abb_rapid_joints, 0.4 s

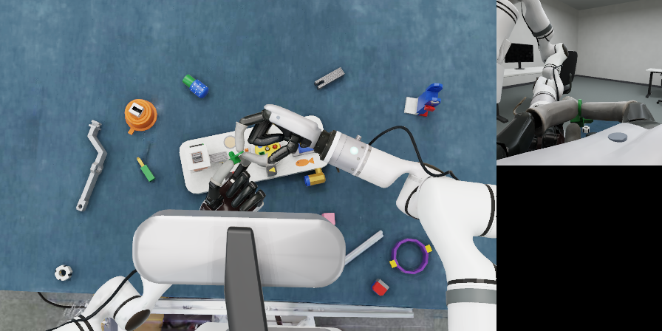R joints 79 -97 -30 -63 -73 85 89, 350 56 271, -56 80 21, 82 57 4, 2, tips 1 99 114, -16 104 146, -14 79 81, -30 80 71, -46 83 61. L joints 0 -107 -27 -96 134 28 196, 341 65 252, 75 -2 66, 47 -68 -56, 12, tips -2 94 118, 21 109 144, 18 80 82, 34 81 71, 54 79 71. Camera 199 41 1120, 15 0 -99, 1 -100 0
T_ROB_R: MoveAbsJ [78.7,-97.1,-29.5,-63.0,-73.0,85.2,89.3], vmax, fine, tool0;
T_ROB_R: g_MoveTo 1.5;
T_ROB_R: Set_thumb [0.8,99.0,113.8];
T_ROB_R: Set_index [-16.2,104.2,145.7];
T_ROB_R: Set_middle [-13.9,79.2,80.8];
T_ROB_R: Set_ring [-30.3,79.7,70.6];
T_ROB_R: Set_little [-45.9,83.1,61.0];
T_ROB_L: MoveAbsJ [0.4,-107.5,-27.2,-96.5,133.6,28.4,196.4], vmax, fine, tool0;
T_ROB_L: g_MoveTo 11.7;
T_ROB_L: Set_thumb [-1.6,94.1,117.6];
T_ROB_L: Set_index [20.5,108.7,143.6];
T_ROB_L: Set_middle [18.0,79.6,81.5];
T_ROB_L: Set_ring [33.5,80.8,70.6];
T_ROB_L: Set_little [54.3,79.0,70.8];

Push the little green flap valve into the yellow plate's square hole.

T_ROB_R: MoveAbsJ [78.7,-97.1,-29.6,-63.1,-72.9,85.2,89.3], vmax, fine, tool0;
T_ROB_R: g_MoveTo 17.0;
T_ROB_R: Set_thumb [0.0,97.6,117.7];
T_ROB_R: Set_index [-16.3,108.7,147.8];
T_ROB_R: Set_little [-45.9,83.1,61.1];
T_ROB_L: g_MoveTo 0.0;
